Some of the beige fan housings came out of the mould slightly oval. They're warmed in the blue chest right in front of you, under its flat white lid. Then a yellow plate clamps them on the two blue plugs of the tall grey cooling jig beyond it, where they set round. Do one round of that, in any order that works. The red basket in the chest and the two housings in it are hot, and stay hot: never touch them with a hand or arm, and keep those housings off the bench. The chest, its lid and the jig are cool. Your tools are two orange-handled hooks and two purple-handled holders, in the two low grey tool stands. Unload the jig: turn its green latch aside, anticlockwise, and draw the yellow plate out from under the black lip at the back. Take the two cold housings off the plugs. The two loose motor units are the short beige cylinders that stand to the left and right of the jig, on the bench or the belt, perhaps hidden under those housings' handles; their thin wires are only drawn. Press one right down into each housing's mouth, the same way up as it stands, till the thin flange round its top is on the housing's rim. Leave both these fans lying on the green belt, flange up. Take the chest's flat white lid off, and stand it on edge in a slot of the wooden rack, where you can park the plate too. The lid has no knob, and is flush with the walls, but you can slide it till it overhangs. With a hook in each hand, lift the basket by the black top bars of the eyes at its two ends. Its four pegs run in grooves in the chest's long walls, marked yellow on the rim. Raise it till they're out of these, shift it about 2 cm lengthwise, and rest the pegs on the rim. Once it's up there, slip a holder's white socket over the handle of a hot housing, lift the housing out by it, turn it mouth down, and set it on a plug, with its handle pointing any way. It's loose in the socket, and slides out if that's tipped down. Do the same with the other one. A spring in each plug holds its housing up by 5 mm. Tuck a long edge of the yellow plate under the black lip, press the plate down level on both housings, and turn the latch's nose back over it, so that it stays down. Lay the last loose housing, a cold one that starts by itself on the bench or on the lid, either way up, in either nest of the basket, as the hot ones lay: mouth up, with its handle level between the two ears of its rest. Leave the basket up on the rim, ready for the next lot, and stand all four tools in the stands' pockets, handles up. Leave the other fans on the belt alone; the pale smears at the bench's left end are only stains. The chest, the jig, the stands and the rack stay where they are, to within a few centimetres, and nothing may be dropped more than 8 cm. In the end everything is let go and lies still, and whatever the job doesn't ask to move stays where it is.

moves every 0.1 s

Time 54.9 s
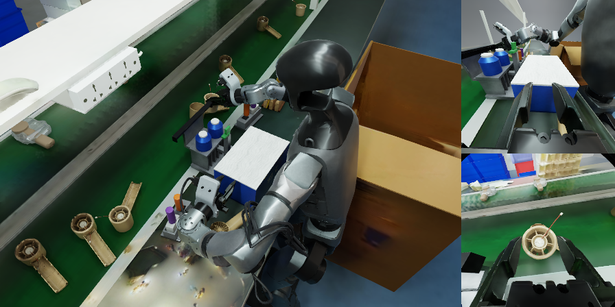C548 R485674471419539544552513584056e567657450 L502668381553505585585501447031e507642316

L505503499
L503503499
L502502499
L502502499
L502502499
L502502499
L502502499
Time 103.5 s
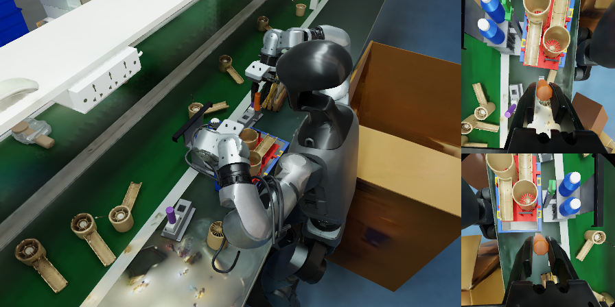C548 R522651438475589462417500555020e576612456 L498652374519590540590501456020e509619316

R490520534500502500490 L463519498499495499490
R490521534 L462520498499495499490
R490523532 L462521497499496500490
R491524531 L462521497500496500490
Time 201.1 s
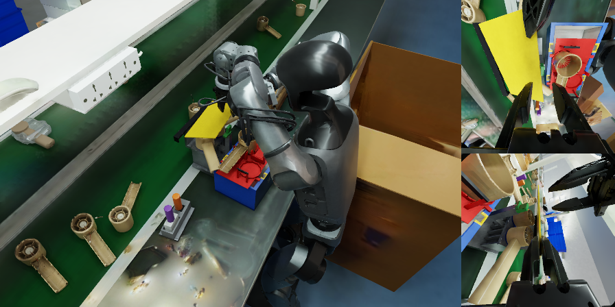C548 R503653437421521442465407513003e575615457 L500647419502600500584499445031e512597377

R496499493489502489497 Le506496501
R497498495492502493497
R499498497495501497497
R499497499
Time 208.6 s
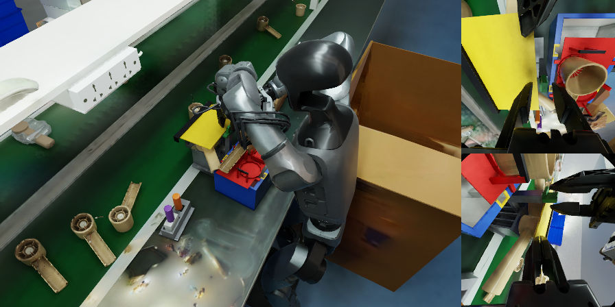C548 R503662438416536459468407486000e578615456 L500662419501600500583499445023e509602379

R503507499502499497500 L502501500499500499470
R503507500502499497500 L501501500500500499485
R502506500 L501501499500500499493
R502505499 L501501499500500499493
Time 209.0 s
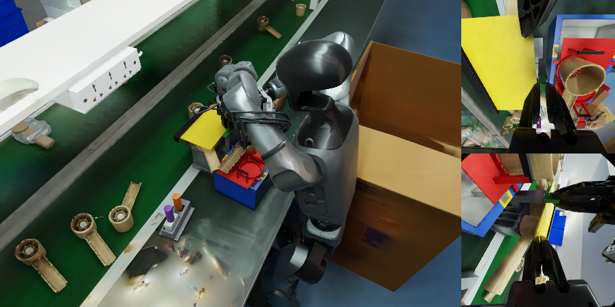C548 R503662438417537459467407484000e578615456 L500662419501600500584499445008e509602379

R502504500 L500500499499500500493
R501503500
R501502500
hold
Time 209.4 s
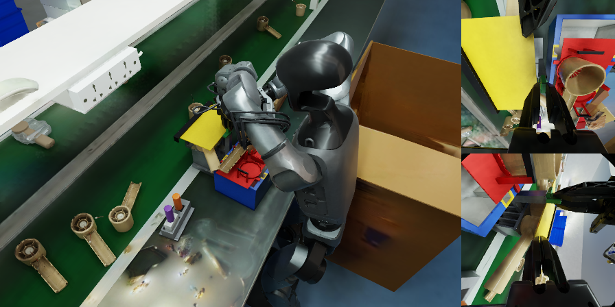C548 R503663438417538459466407483000e578615457 L500662419502600500584499445008e509602379

hold
hold
R501502500 L500500500500508500493
R501503500 L500500500500517500493
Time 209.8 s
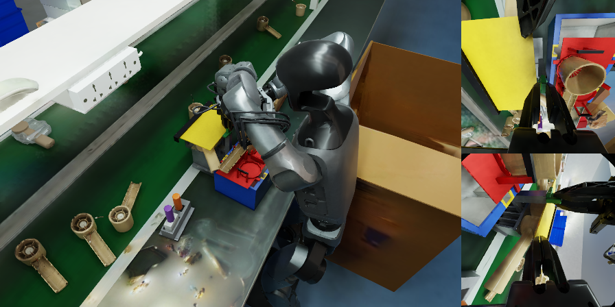C548 R503663438417538459466407484000e578615457 L500662419502600499581498441008e509602378

R501502500 L499500499500522500493
R500502500 L498500500500524501493
L498500500500519501493
L498500500500515501493
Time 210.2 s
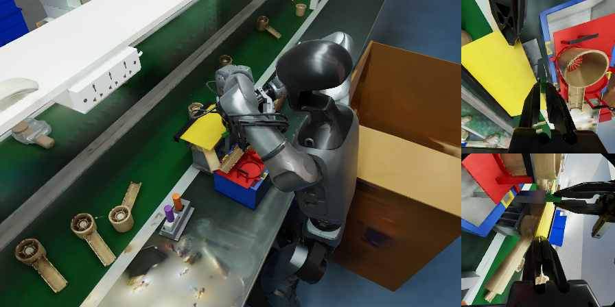C548 R503663438417537459466407484000e578615457 L501662419502600499563498423008e507601376

L498500500501517501493
L498500500501521501493
L498500500501534501493
L498500500500545501493
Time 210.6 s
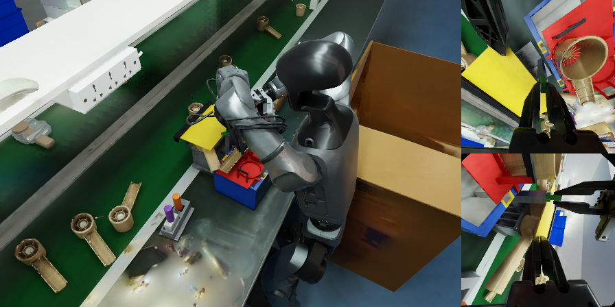C548 R503663438417537459466407484000e578615457 L501662419502600499536498407008e505602374

L498500501501552501493e482514490
L498500501501554501493e483517493
L498499501501555501493
L498499501501555502493
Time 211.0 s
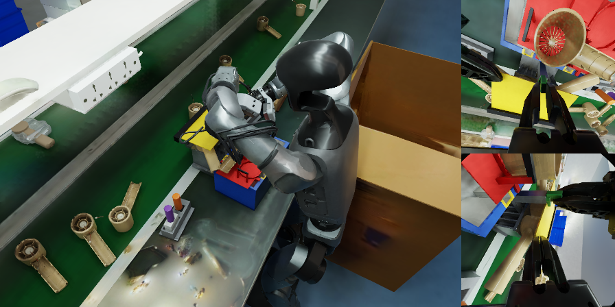C548 R503663438417537459466407484000e578615457 L502662418502600498472499404008e500607372

L498499502501536502493
L498499502501517502493
R507493503 L499499502501504501521
R513484506 L499499502502501501521
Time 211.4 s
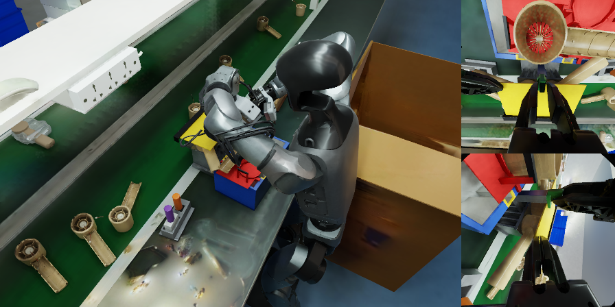C548 R505663439417540460464408483000e580615456 L501663418499600497451497413020e499610373

R518477507500500500530 L501499502502500499514
R515472505499499503530 L502498503
R510470503499498505520 L502498503e505493501
R509472503499498505500 L502489502e507489501
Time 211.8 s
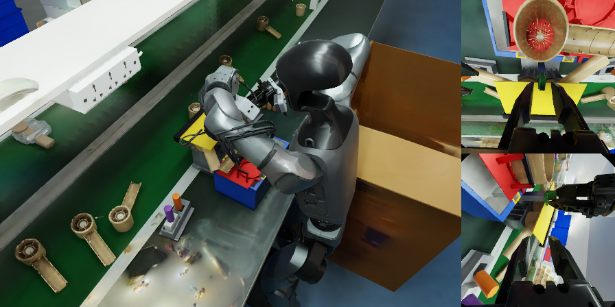C548 R513658442419544461460410482029e589614452 L500662418499600499451498413027e499609373

R508472504499498506500 L503482500
R503477502499499506500 L502484500
R497482499499499506500 L500487500
R494486499499500506500 L501489500
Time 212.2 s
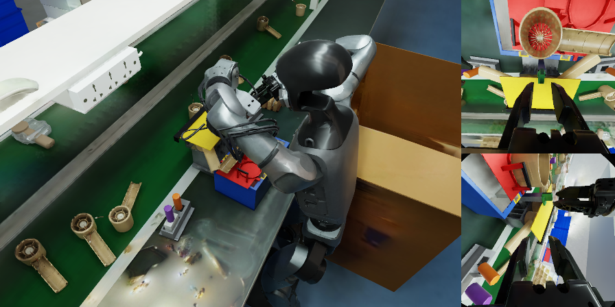C548 R516655443420544460460410481029e592614450 L500657418500600498451498413027e501606373

R494486499498500506500 L502489501
R494486499498500506500 L502491501e508491502
R494486499498500506500 L501494501e507492502
R495489500499501505500
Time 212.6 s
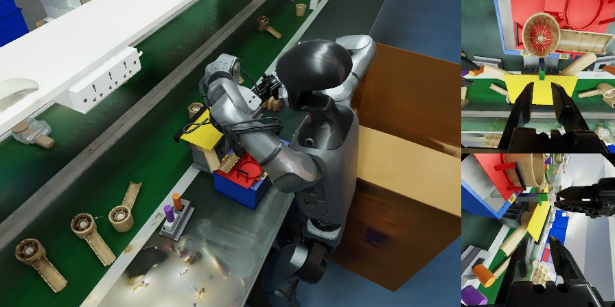C548 R515653443419541459463409482029e592614450 L501654418499600499451498413027e503604373

R497493501500501503500
R498496500
R499498499
hold
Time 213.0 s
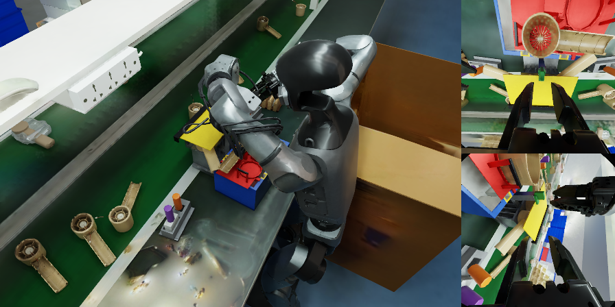C548 R514652443418539459465408483029e592614450 L501655418500600499451499413027e503604373

hold
hold
hold
hold
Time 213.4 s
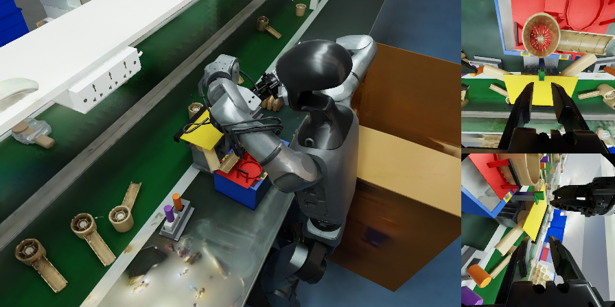C548 R514652443417539460465408483029e592614450 L501654418500600499451499413027e503604373

hold
hold
hold
hold
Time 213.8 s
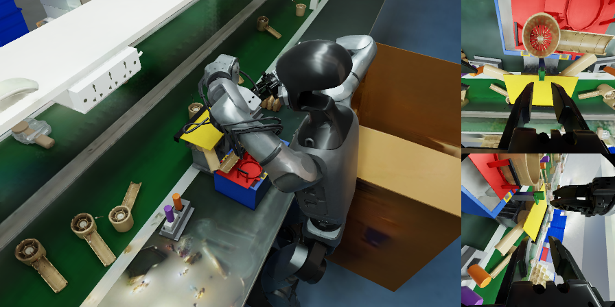C548 R514652443417539460465408483029e592614450 L501654418500600499451499413027e503604373

hold
hold
hold
hold
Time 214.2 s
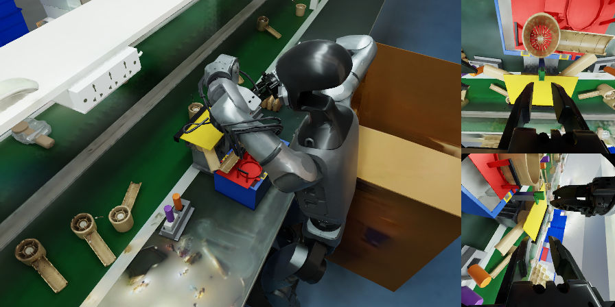C548 R514652443417539460465408483029e592614450 L501654418500600499451499413027e503604373

done
